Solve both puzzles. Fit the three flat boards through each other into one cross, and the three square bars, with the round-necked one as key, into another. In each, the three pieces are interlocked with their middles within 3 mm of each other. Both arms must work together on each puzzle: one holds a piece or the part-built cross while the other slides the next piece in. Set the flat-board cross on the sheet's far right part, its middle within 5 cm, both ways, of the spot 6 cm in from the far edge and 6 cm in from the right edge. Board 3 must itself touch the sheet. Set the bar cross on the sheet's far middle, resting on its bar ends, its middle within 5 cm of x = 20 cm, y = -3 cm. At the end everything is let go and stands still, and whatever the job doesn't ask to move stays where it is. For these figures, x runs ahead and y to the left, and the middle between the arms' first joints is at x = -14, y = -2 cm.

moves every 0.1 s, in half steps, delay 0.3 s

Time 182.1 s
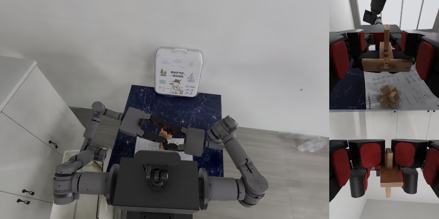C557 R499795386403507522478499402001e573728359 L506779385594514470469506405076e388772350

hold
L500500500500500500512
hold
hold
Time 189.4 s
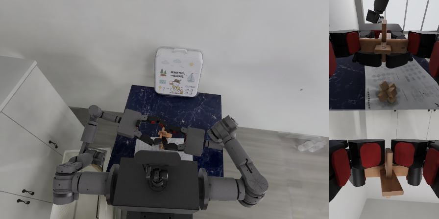C557 R499794386403507522478500402001e573728359 L502780385596513475474505404069e385776345

L500492500
L502494501
hold
hold
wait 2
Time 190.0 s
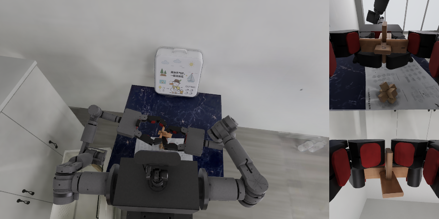C557 R499794386403507522478500402001e573728359 L502780385596513475474505404069e386776346

L503500500
L508500499
L510498498
L508496496501502498490
L504498498
hold
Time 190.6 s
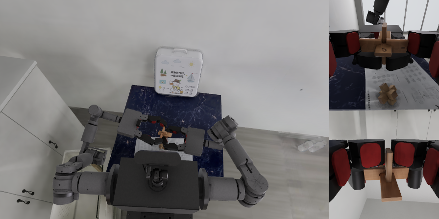C557 R499794386403507522478499402001e573728359 L504779385596513475474505404069e386776346

hold
hold
L505500497
L508500494498502499490
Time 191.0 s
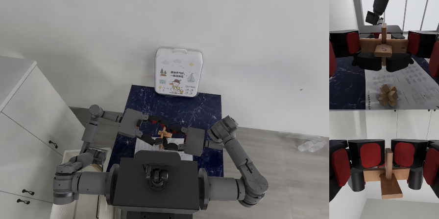C557 R499794387403507522478499402001e573728359 L504779384596513474473506404069e387776346

L509500495
L511498496
L511498496
L511498496
L505500497
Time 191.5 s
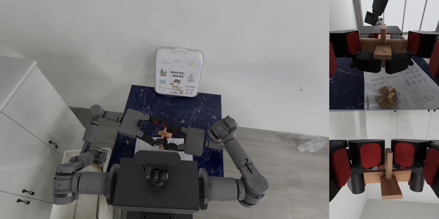C557 R499794386403507522478499402001e573728359 L506779383596512473472506404069e388776346

hold
hold
hold
L499504502
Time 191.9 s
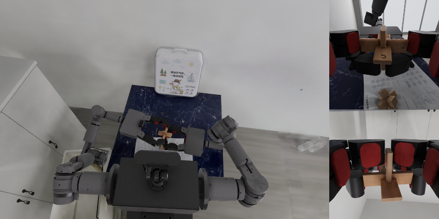C557 R499794386403507522478500402001e573728359 L507779383596512473472506404069e388776346

L499510502
L499512502500498503490
L497512503
L497512500
L500510500500498503490
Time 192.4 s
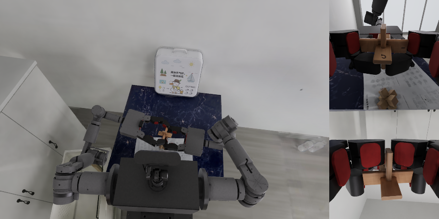C557 R499794386403507522478500402001e573728359 L507780383596513474473506404069e388777346

L500506500
hold
hold
hold
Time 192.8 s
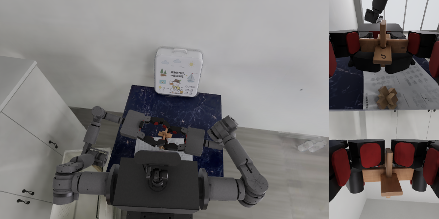C557 R499794386403507522478500402001e573728359 L508781383596514475474505404069e388777345

L491498505500500500540
L481496508500500500540
L483496504500500500540
L492498504500500500509
L496500502500500500515
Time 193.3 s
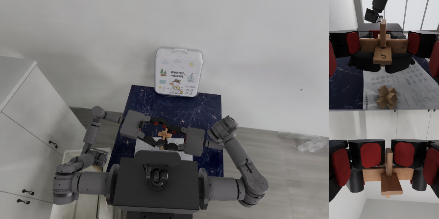C557 R499794386403507522478500402001e573728359 L506781383596514475474505404101e388777345

L496500502501500498508
L479496506
L460494511
L442486517
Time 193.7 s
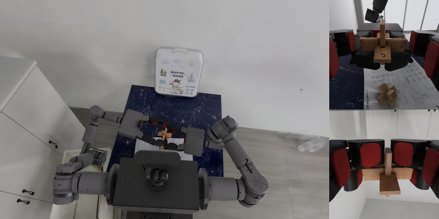C557 R499794387403507522478500402001e573728359 L505781384596514474474505404106e386776345

L432478519
L428474521
L427474520
L457484511
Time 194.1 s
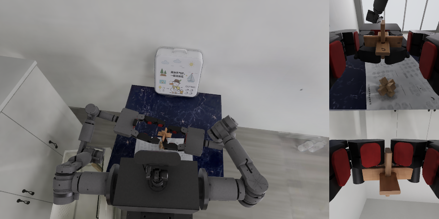C557 R499794387403507522478500402001e573728359 L494778387596513474473505404106e381773347

L487494503
hold
hold
R508500496488502498500
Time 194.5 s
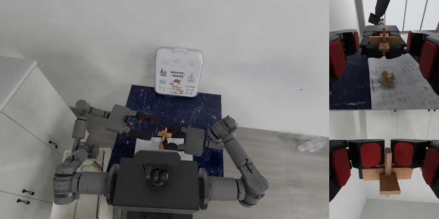C557 R499794387403507522478500402001e573727359 L484775390596513475474506404106e376770350

R515502494477504497500
R530508486457508493500
R543514479439512489500
R551516472431514487500
R553514471428514487500e521410507
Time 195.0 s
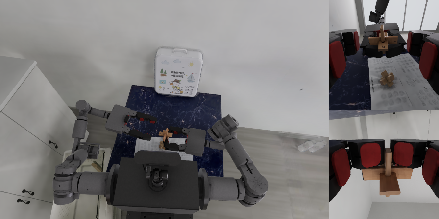C557 R503795385404514523474483405001e573722360 L484775390596513475474506404106e376770350

R553514471425516487500e529404503
R553514471425516487500
R551514472428514487500
R552514475428514487500
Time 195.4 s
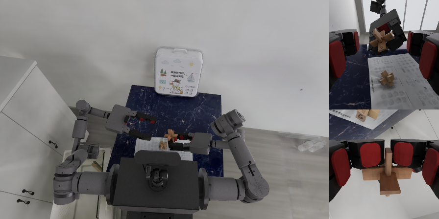C557 R513799379408534520462440430001e574708360 L484775390596513475474506404106e376770350

R549518478433520484500e515438489
R545524480437524482500e513436485
R537528487445532475500
R532532493452538471500
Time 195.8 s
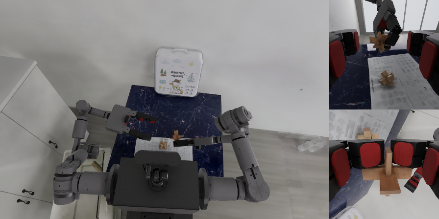C557 R524803373414551508449418474001e574694357 L484775390596513475474506404106e376770350

R526534493456540469500e448432447
R524534493456540469500e450436441
R521532499460536470500
R522530502465534471500
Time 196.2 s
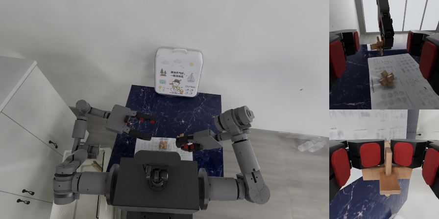C557 R530809371428569506434428521001e568683350 L484775390596513475474506404106e376770350

R516526500475522480500e486472473
R512522502485512487500e505482491
R506518499492506494500
R501512498
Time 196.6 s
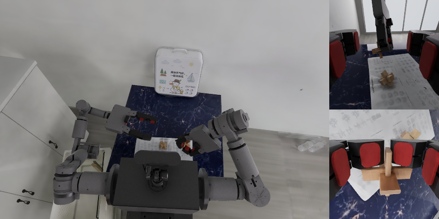C557 R534816371443582502431451553001e560675342 L484775390596513475474506404106e376770350

R498506499e517488504
Re519486502
hold
hold
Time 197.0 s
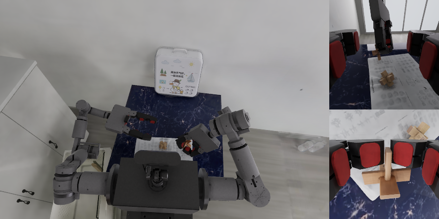C557 R534819370445584500431455557001e561673341 L484775390596513475474506404106e376770350

hold
hold
hold
hold
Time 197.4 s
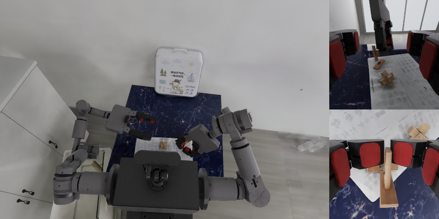C557 R535818370445584500431455557001e563672342 L484775390596513475474506404106e376770350

hold
hold
hold
R493494502508488499500 L502504501499502507500
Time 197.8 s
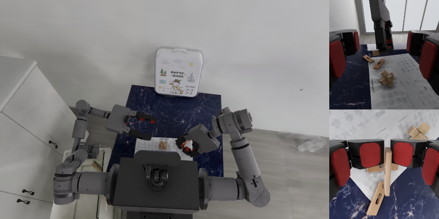C557 R535818370445584500431455557001e563672342 L484775390596513475474506404106e376770350

R485488506516476500500 L504508501501502514500
R471478513530454499500e505472481 L504514501504504524500
R461472519539436496500e504464473 L503518503503506534500
R454466524547426497500 L512516502505506532500
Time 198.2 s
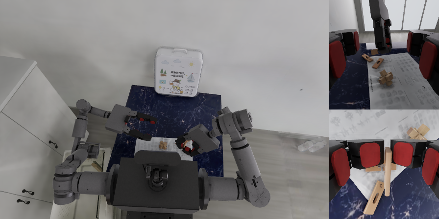C557 R533817371446584500427452548001e562671340 L485775389595518473472505404106e376767352

R452464523549424497500 L521514499504506527500
R452464520548422495500 L529518493502504517500
R452464523547422497500e505472478 L535518490501502508500
R452466523547422497500e517472486 L534518487
